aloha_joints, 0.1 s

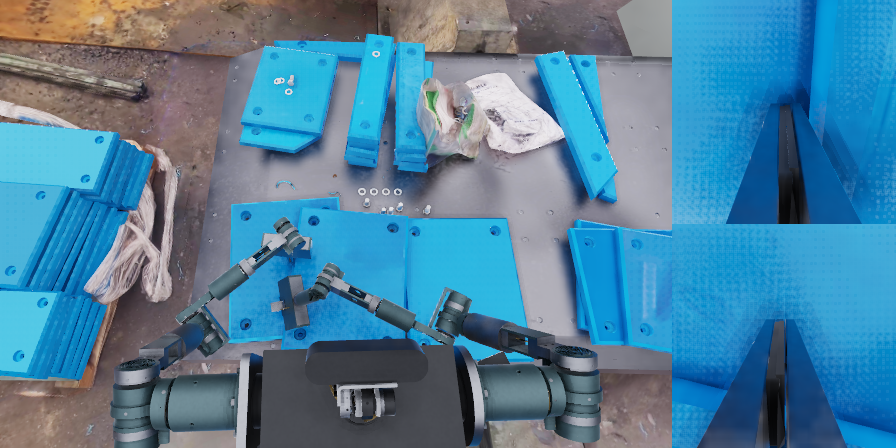R joints -70 111 30 -61 22 64 -43, 250 211 69, 0 49 -87, 98 16 10, 0. L joints -108 -90 143 -85 -16 98 -47, 422 177 57, -4 1 -100, -12 -99 -1, 0. Camera 27 42 1396, 36 -2 -93, -3 -100 1
[-1.889, -1.571, 2.503, -1.490, -0.284, 1.714, -0.818, 0.00, -1.216, 1.939, 0.527, -1.068, 0.387, 1.116, -0.750, 0.00]

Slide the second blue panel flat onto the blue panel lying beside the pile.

[-1.891, -1.574, 2.504, -1.486, -0.285, 1.717, -0.818, 0.00, -1.214, 1.937, 0.518, -1.076, 0.376, 1.123, -0.739, 0.00]
